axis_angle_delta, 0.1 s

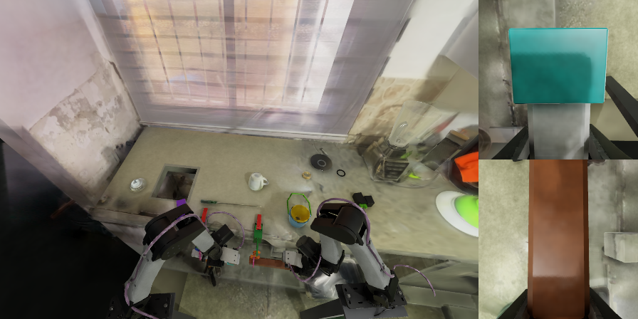R 136 -180 -137, 8 44 -90, 98 -18 0, 30. L 184 137 -128, 3 -17 -98, -98 20 -6, 30. Camera -79 64 875, 64 -3 -77, -4 -100 0

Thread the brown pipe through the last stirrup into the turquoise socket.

right position: 0.0 0.0 0.0; rotation: 0.74 0.58 0.34 0.1; gripper: 1.9
left position: 0.0 0.0 0.0; rotation: 0.52 -0.83 0.20 0.1; gripper: 1.9
